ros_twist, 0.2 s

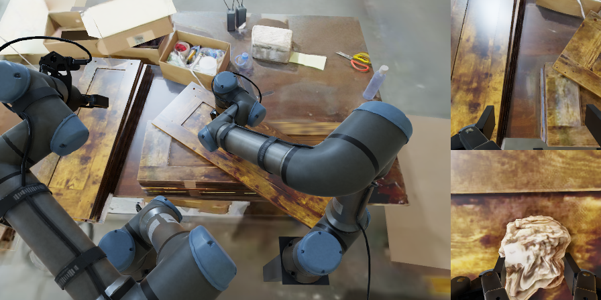R 480 -21 198, 0 0 -100, -59 -81 0, 58. L 376 372 525, 48 1 -88, 1 -100 -1, 88. Camera -103 -38 1174, 46 2 -89, 1 -100 -2

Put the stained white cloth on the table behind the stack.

right_twist: {linear: {x: 0.007, y: -0.015, z: 0.101}, angular: {x: 0.00, y: 0.00, z: 0.00}}
right_gripper: {position: 0.018}
left_twist: {linear: {x: 0.000, y: 0.000, z: 0.000}, angular: {x: 0.00, y: 0.00, z: 0.00}}
left_gripper: {position: 0.088}
